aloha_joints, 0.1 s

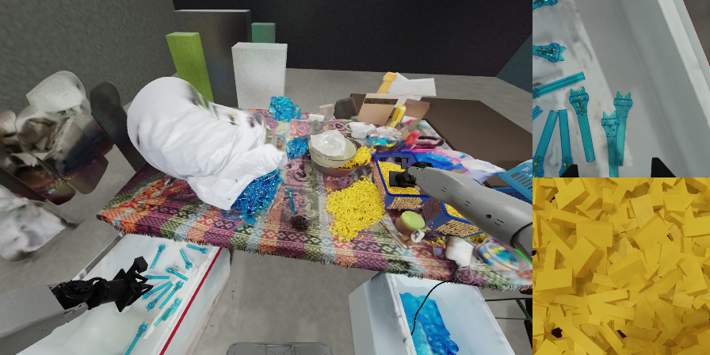R joints -55 -55 70 58 -90 -39 -14, 752 -549 60, 52 -10 -85, -18 -98 1, 21. L joints 30 96 -83 -109 56 8 12, 326 481 1, 35 -31 -88, -66 -75 0, 35. Torso joints -371. Base. Camera 161 59 715, 69 0 -72, 0 -100 0
[0.517, 1.677, -1.450, -1.901, 0.971, 0.143, 0.216, 0.39, -0.956, -0.956, 1.217, 1.009, -1.574, -0.677, -0.250, 0.23, -0.371, 0.000, 0.000, 0.000]

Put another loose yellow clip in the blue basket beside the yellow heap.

[0.517, 1.677, -1.450, -1.901, 0.971, 0.143, 0.216, 0.39, -0.951, -1.039, 1.179, 1.162, -1.648, -0.712, -0.338, 0.24, -0.371, 0.000, 0.000, 0.001]
